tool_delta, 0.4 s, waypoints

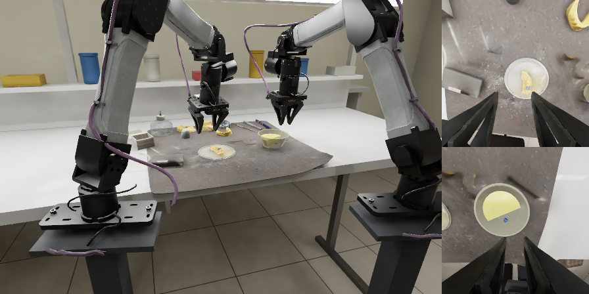R 211 244 846, 0 100 3, 95 -1 32, 26. L -41 250 784, -9 98 18, 88 -1 48, 50. Camera 337, 0 37 93, 100 0 0

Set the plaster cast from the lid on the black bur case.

R513477524501490498499 L490533525503497486500
